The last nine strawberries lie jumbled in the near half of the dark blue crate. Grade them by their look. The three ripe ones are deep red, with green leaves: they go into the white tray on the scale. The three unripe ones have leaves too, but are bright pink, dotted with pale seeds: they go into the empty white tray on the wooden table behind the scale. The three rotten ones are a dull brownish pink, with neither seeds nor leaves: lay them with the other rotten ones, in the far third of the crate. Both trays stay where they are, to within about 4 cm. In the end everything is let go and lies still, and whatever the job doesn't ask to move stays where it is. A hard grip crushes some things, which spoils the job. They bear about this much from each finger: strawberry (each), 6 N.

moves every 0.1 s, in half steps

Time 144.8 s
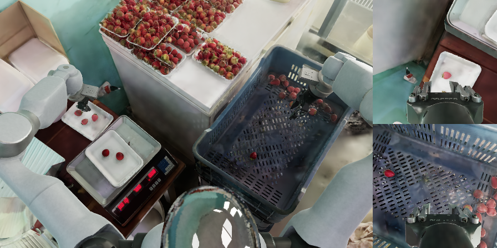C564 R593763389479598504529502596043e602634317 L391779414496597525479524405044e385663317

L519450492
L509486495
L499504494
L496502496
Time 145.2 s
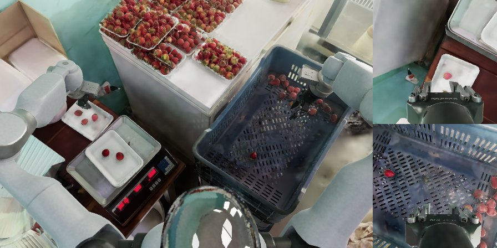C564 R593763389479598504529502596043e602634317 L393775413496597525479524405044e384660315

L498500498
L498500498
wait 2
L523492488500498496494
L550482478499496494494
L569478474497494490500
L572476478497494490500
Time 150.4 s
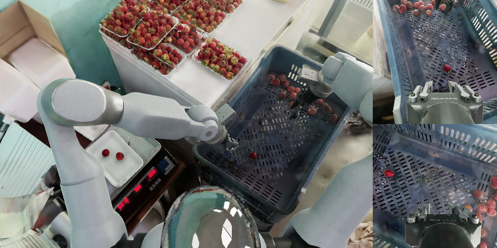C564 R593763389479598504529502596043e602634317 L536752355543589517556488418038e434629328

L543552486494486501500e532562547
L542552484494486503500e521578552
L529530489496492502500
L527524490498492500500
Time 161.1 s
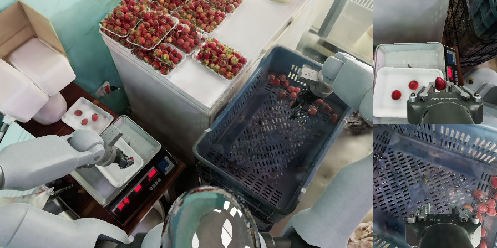C564 R593763389479598504529502596043e602634317 L439766345523595520573497431025e380630282

L442542499e515488517
L446550497
L452554496
L464554499
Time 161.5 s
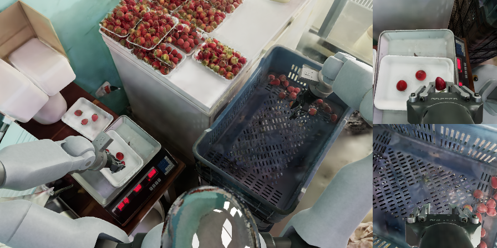C564 R593763389479598504529502596043e602634317 L430776344523595520573497432025e380631286

L474554500
L486544503
L494532503
L497516506500500502520
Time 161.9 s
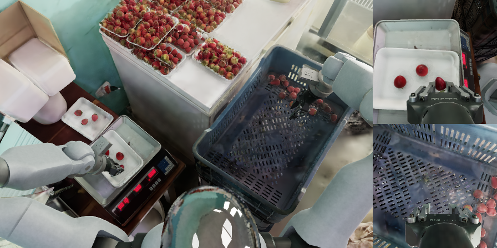C564 R593763389479598504529502596043e602634317 L428784344522595520573497432027e378637290

L498506504500498502520
L497498506502498500514
hold
hold
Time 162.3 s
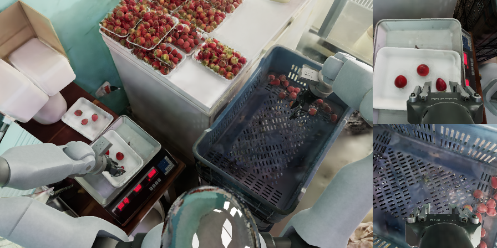C564 R593763389479598504529502596043e602634317 L427784344522595520574498433043e378637290

hold
hold
L496472498
L491446491
L482424482
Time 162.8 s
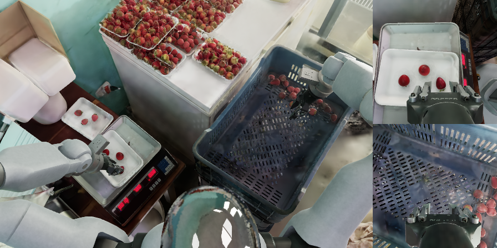C564 R593763389479598504529502596043e602634317 L426777343522595521574497433043e380631284

L472416471
L463408465
L459404462
L461410464
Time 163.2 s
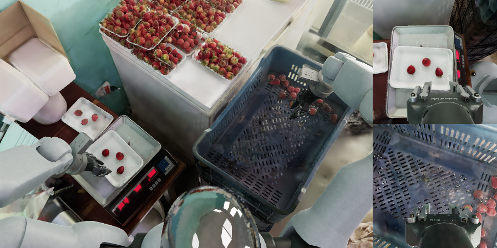C564 R593763389479598504529502596043e602634317 L419758336522595520574497433043e389616267

L465418469
L480454482
L492486497e502498480
Le492506495
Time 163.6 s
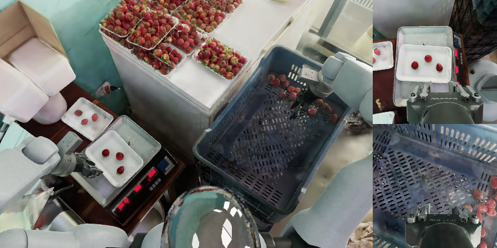C564 R593763389479598504529502596043e602634317 L416750333522595521574498433043e394611257

hold
hold
hold
hold
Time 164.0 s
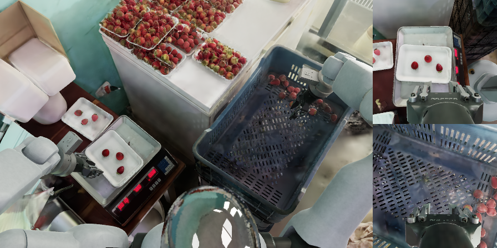C564 R593763389479598504529502596043e602634317 L416750333522595521574498433043e394611257

hold
hold
hold
hold
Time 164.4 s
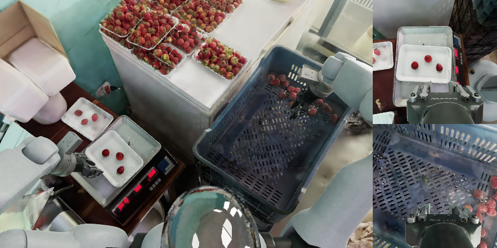C564 R593763389479598504529502596043e602634317 L416750333522595521574498433043e394611257

hold
hold
hold
hold
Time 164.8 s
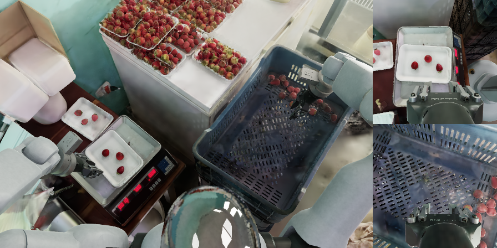C564 R593763389479598504529502596043e602634317 L416750333522595521574498433043e394611257

done
